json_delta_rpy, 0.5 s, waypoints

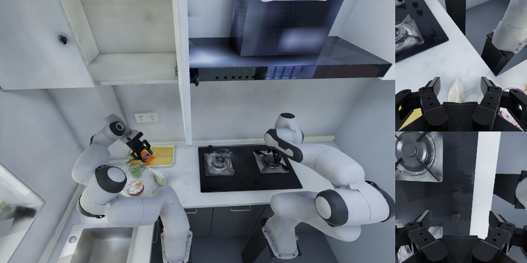R 321 -303 294, -2 -1 -100, -100 -4 2, 85. L 369 477 292, -30 -58 -76, -88 48 -2, 62. Camera -384 201 1193, 73 -4 -68, -5 -100 0

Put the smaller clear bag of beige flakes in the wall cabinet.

{"left": {"position": {"x": 22.7, "y": 7.2, "z": -87.6}, "rotation": {"roll": -1.1, "pitch": 1.5, "yaw": -3.3}}}
